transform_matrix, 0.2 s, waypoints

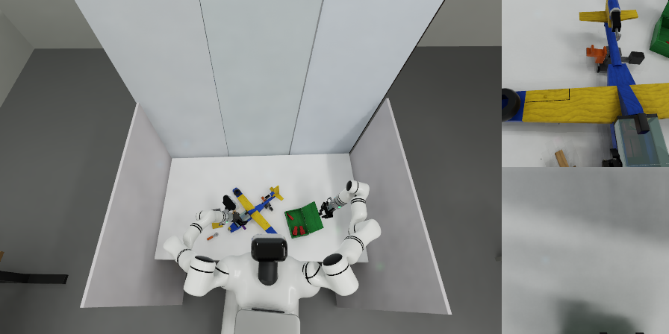R 344 -327 121, -5 25 -97, -98 -20 0, 30. L 334 113 53, 18 -51 -84, -79 -58 19, 44. Camera -90 41 1522, 46 2 -89, 0 -100 -2
right matrix: 0.195 -0.979 -0.054 0.344 -0.946 -0.202 0.253 -0.327 -0.258 0.001 -0.966 0.121; gripper: 0.030
left matrix: 0.587 -0.789 0.178 0.334 -0.629 -0.584 -0.513 0.113 0.509 0.190 -0.840 0.053; gripper: 0.044

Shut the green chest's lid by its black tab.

right matrix: 0.198 -0.979 -0.053 0.344 -0.946 -0.205 0.253 -0.325 -0.258 0.000 -0.966 0.119; gripper: 0.031
left matrix: 0.589 -0.789 0.174 0.334 -0.630 -0.583 -0.513 0.112 0.506 0.192 -0.841 0.053; gripper: 0.000
